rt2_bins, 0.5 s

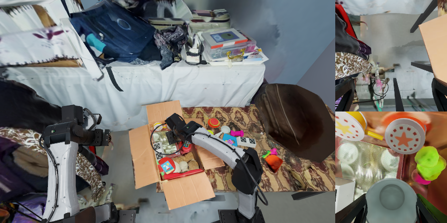R 373 8 150, 46 18 -87, 38 -93 0, 60. L 276 356 294, 45 0 -89, 0 -100 0, 98. Camera -67 44 882, 65 0 -76, -1 -100 0

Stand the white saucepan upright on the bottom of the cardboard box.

0 137 138 112 129 127 139 119 128 128 128 128 128 128 0
